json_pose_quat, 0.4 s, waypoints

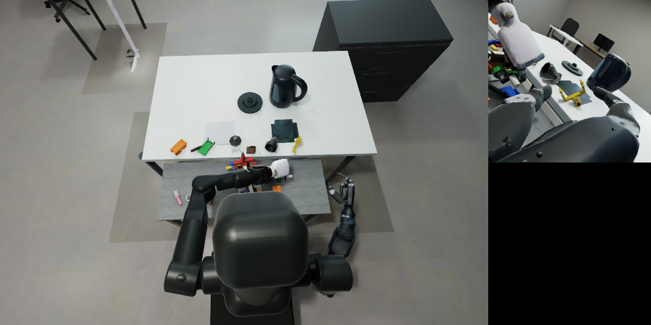R 355 -360 156, 75 66 -2, 57 -64 51, 46, tips -1 94 169, -4 160 182, -10 98 117, -31 99 119, -48 100 120. L 457 -141 21, 48 14 -86, 5 -99 -13, 10, tips -7 116 156, -7 154 165, 8 110 110, 33 113 109, 41 114 111. Camera 40 24 1092, 40 1 -92, -2 -100 -2
{"right": {"position": [0.355, -0.360, 0.156], "rotation": [0.063, -0.579, -0.420, -0.696], "gripper": 0.046, "thumb": [-0.001, 0.094, 0.169], "index": [-0.004, 0.160, 0.182], "middle": [-0.010, 0.098, 0.117], "ring": [-0.031, 0.099, 0.119], "little": [-0.048, 0.100, 0.120]}, "left": {"position": [0.457, -0.141, 0.021], "rotation": [0.069, -0.966, -0.008, -0.251], "gripper": 0.010, "thumb": [-0.007, 0.116, 0.156], "index": [-0.007, 0.154, 0.165], "middle": [0.008, 0.110, 0.110], "ring": [0.033, 0.113, 0.109], "little": [0.041, 0.114, 0.111]}}

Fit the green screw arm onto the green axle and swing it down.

{"right": {"gripper": 0.050, "thumb": [-0.001, 0.095, 0.168]}, "left": {"position": [0.522, -0.077, 0.031], "rotation": [0.022, -0.976, -0.107, -0.189], "gripper": 0.000, "thumb": [-0.007, 0.115, 0.157]}}
